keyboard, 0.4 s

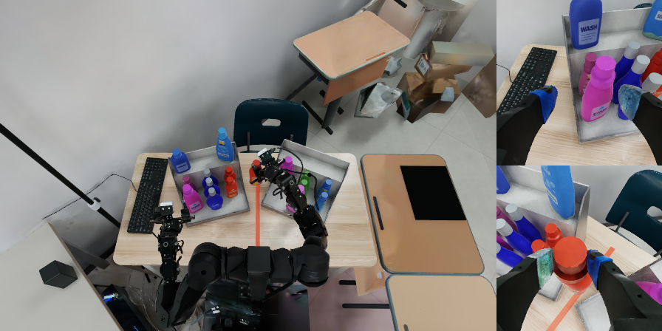R 18 1004 596, -52 51 69, 80 0 60, 29. L -304 1042 446, -10 35 93, 99 1 10, 60. Camera 1345, -1 86 51, 100 2 0

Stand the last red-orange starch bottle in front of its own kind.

R> a27 f32 s19 q5 x29
